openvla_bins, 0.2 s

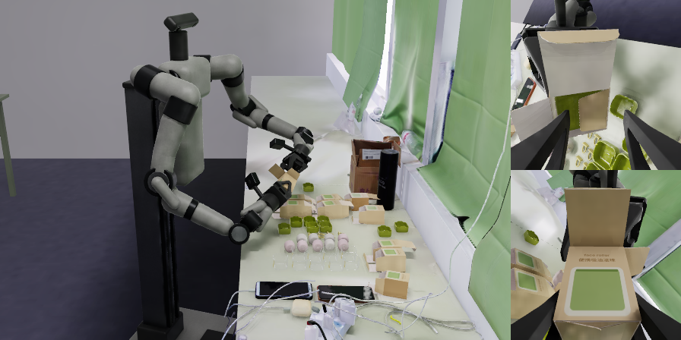R 95 57 1850, 49 -45 75, 53 -53 -66, 47. L 107 29 1895, -42 75 -51, -43 33 84, 45. Base. Camera 844, 0 -94 -34

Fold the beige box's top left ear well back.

128 128 128 128 128 128 4 125 131 130 128 128 129 128 128 128 128
